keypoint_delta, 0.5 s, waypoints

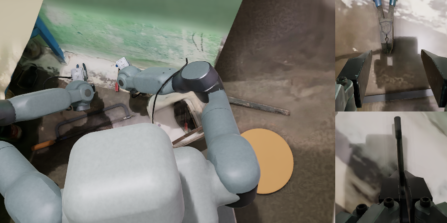R -150 1419 485, -2 95 32, 86 -14 48, 5. L -359 1310 402, -19 92 34, 97 13 19, 46. Camera 1451, 0 97 22, 100 0 0

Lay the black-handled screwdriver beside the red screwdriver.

R502501501483504489517499508 L500500500504501500495500499
